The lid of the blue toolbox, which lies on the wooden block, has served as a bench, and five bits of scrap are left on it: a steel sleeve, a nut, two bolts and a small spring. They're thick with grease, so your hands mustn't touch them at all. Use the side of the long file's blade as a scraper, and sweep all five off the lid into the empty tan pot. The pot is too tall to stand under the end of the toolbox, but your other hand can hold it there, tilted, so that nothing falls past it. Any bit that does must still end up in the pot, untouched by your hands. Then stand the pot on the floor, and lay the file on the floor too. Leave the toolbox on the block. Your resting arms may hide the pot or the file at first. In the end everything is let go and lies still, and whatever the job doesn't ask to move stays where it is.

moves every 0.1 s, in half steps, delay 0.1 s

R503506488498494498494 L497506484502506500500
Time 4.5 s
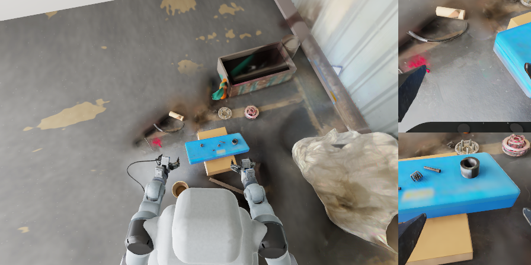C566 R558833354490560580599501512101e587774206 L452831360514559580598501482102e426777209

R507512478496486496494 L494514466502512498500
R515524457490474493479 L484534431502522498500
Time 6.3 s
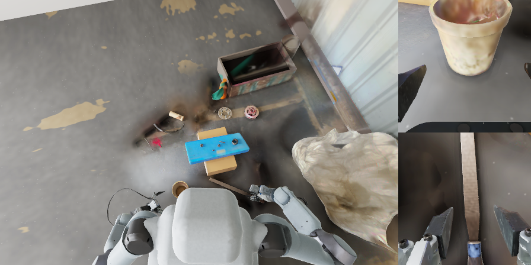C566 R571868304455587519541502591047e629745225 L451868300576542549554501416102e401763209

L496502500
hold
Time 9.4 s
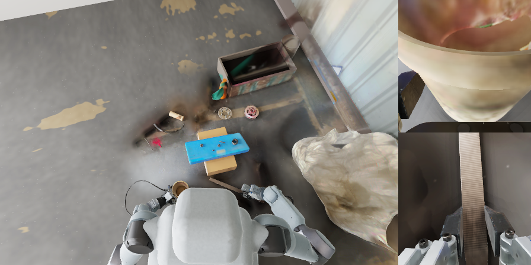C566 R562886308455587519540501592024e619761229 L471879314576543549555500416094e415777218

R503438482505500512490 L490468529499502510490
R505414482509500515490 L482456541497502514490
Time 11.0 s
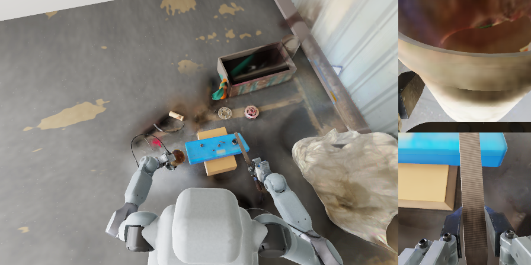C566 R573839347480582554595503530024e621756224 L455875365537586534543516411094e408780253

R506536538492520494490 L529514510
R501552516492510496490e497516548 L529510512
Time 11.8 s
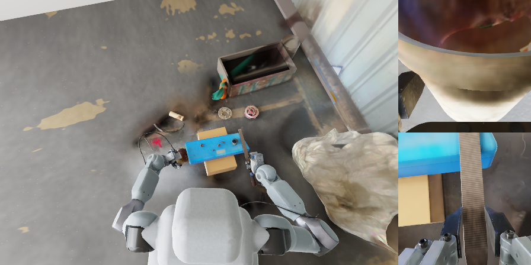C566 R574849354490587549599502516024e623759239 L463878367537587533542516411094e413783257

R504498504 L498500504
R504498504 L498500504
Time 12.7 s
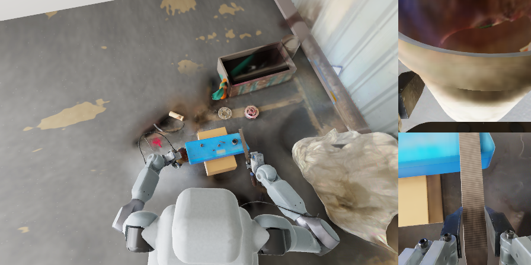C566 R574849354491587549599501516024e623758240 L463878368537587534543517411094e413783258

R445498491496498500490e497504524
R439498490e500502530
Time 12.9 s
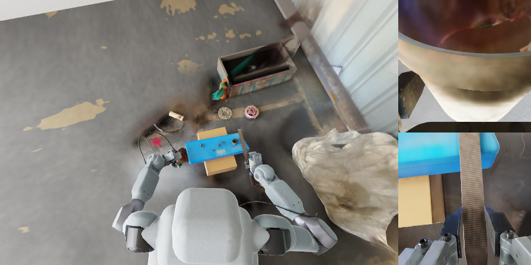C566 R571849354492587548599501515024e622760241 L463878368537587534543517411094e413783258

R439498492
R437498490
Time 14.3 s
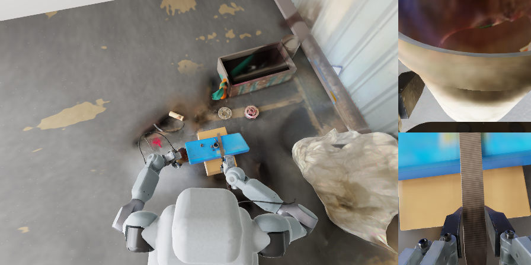C566 R534849348492589544599501515024e611770257 L463878368536587534543517411094e413783258

R439498490
R437498490498498500490e476510539
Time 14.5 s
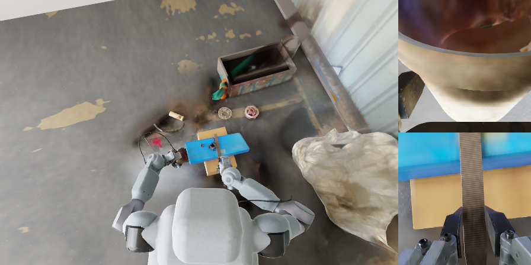C566 R529849347492590544599501515024e609771261 L463878368536587534543517411094e413783258

R443500489498496500490e483502549
R443500491
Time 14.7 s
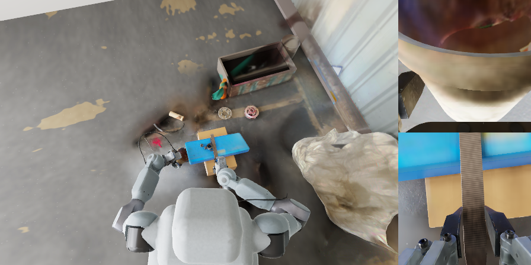C566 R524849346492590543599501515024e606773264 L463878368536587534543517411094e413783258

R441500489498496500490
R439500490e471506544
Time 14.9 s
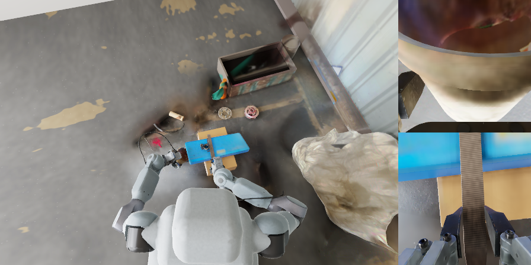C566 R518849345492590543599501516024e604773267 L463878368536587534543517411094e413783258

R445500491498496500490e479496551
R455500493498494498490
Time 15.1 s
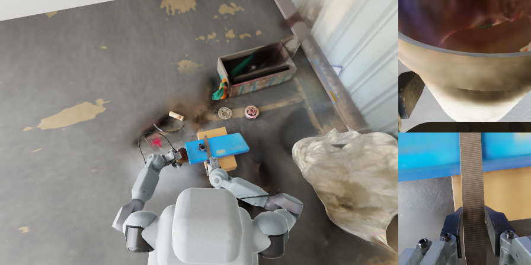C566 R513849344492590542599501516024e601774271 L463878368536587534543517411094e413783258

R461500492
R476500493
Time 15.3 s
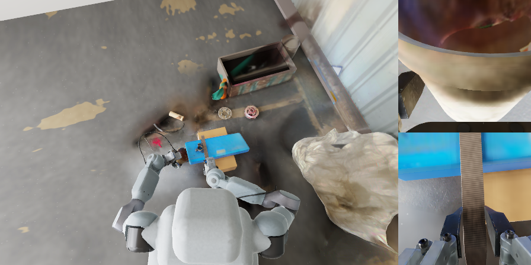C566 R509849343492591541598501517024e599774274 L463878368536587534543517411094e413783258

R480500495e500486534
R482500495e502480542
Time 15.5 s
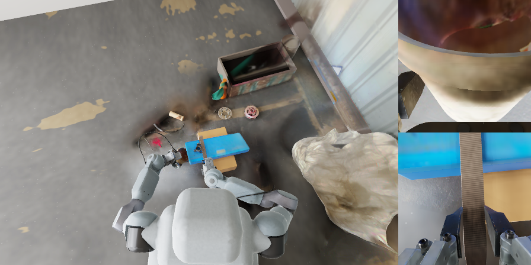C566 R507849343492591541598501517024e598775276 L463878368536587534543517411094e413783258

R480500497500494500490
R482502495
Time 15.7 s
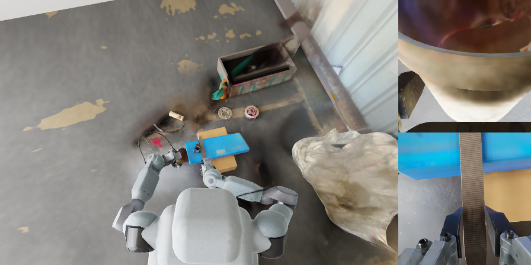C566 R506849343491591541598501518024e598773279 L463878368536587534543517411094e413783258

R478500495
R478500493e490494527
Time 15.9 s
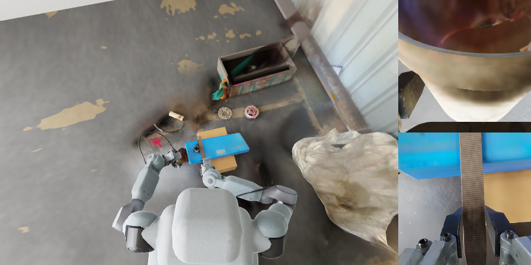C566 R505849343491591541598501519024e597773280 L463878368536587534543517411094e413783258

R482500495e494488530
R488500499
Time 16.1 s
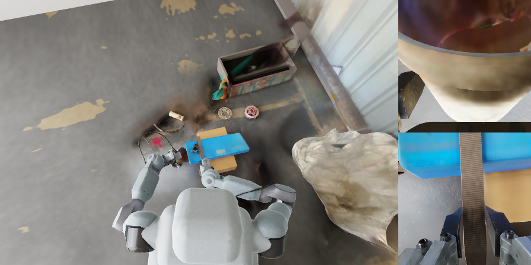C566 R503849342491591541598502519024e597772282 L463878368536587534543517411094e413783258

R492500498
R494500498
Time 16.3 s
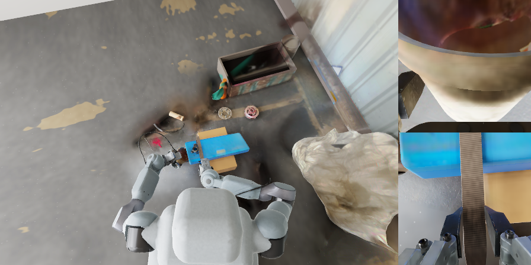C566 R502849342491591541598501519024e596771284 L463878368536587534543517411094e413783258

R496498498
R494498496
R496500498
R496500498
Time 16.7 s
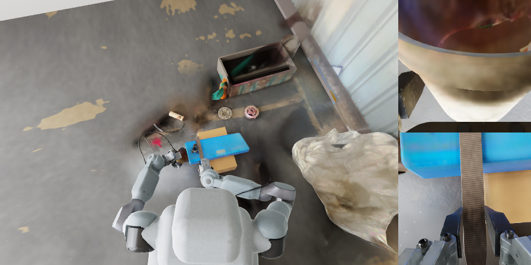C566 R502849342491591541598501519024e596771284 L463878368536587534543517411094e413783258

hold
hold
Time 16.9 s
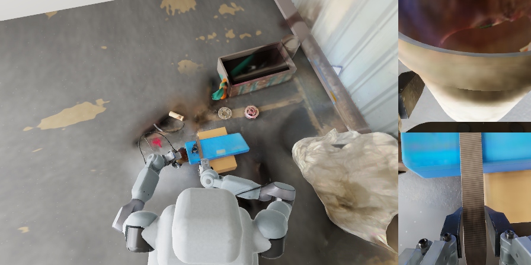C566 R502849342491591541598501519024e596772284 L463878368536587534543517411094e413783258

R488500495498494500490
R477500491498490500490
R469500490498492500490
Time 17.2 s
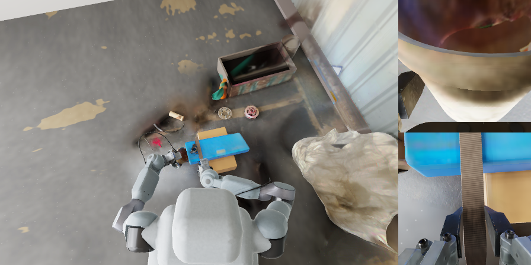C566 R501849341490591540598501522024e596772285 L463878368536587534543517411094e413783258

R471502492498494498490e482494529
R469502492498502498490e472498530
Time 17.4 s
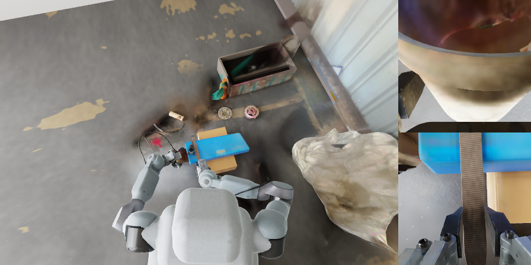C566 R497849340488591539597502525024e594772286 L463878368536587534543517411094e413783258

R470500494500510498490
R465502490500516500490
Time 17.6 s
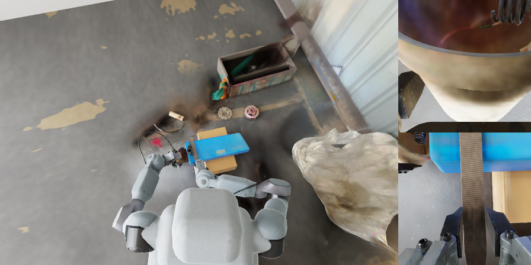C566 R494849340490592539597501523024e591772289 L463878368536587534543517411094e413783258

R463502488498518500490
R480504493498510500490
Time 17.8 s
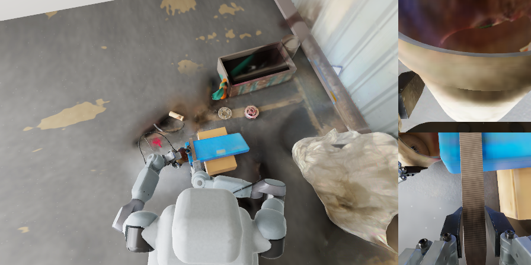C566 R490849338492592539598501518024e586774289 L463878368536587534543517411094e413783258

R484502497500510500490
R486504499500512498490
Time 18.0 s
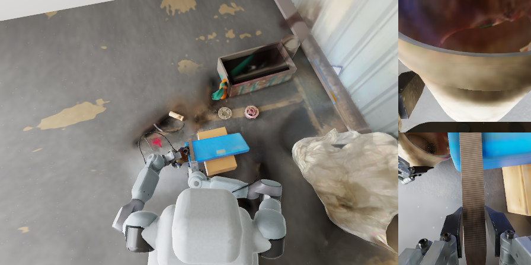C566 R487849338493592539599502515024e582776289 L463878368536587534543517411094e413783258

R478502493498512500490e469506510
R492502496500508500490e485498513
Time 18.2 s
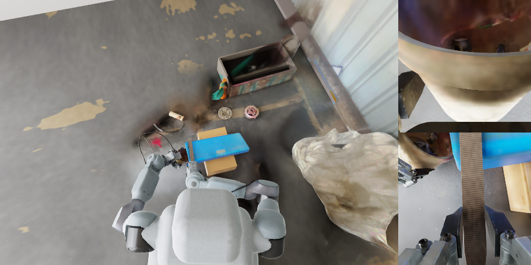C566 R485849337494592539599502511024e579777289 L463878368536587534543516411094e413783258

R498504500500506498490
R494504500500506498490
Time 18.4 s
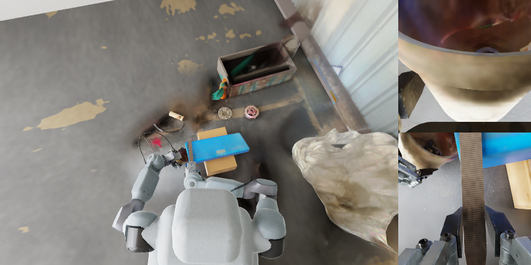C566 R484849337495592539600502508024e578777290 L463878368536587534543516411094e413783258

R490502499500508498490
R492502496500508498490
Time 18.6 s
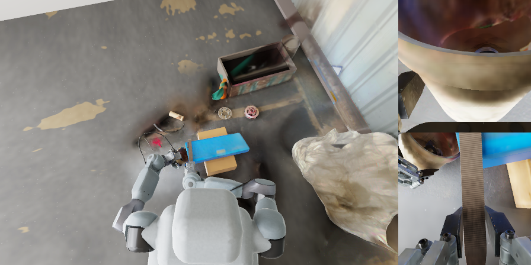C566 R483849337496592539600502507024e576777290 L463878368536587534543516411094e413783258

R490502497500508498490e483498513
R494502498e489492517
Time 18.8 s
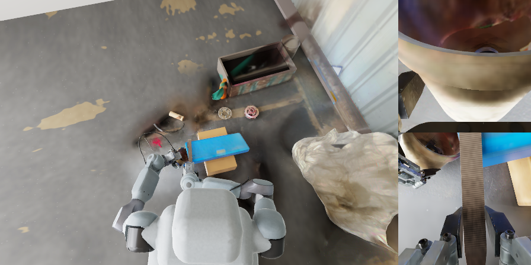C566 R481849336497592539600502504024e574777290 L463878368536587534543517411094e413783258

hold
R506502502
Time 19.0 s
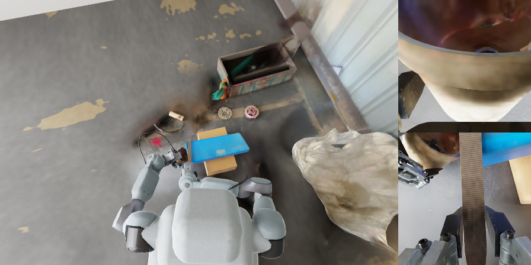C566 R480849336497592539600502503024e572777292 L463878368536587534543517411094e413783258

R506502502
R506502502
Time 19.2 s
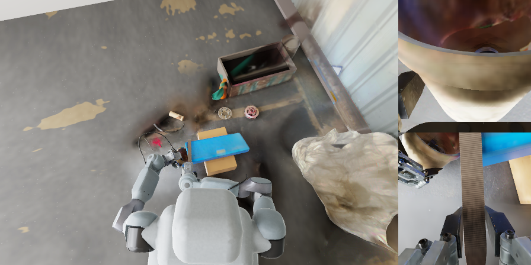C566 R480849336498592539600501503024e572777292 L463878368536587534543517411094e413783258

R504502502
R504502502
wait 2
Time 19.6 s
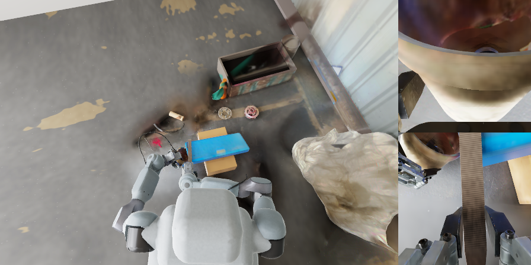C566 R481849336498592539600501503024e572777292 L463878368536587534543517411094e413783258

hold
L497500512
L494500526
L492502533
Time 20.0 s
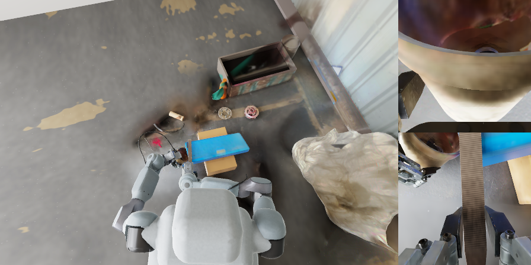C566 R481849336498592539600501502024e572777292 L462877369536587534543517411094e413783259

L494502528
Re505486520 L495502520
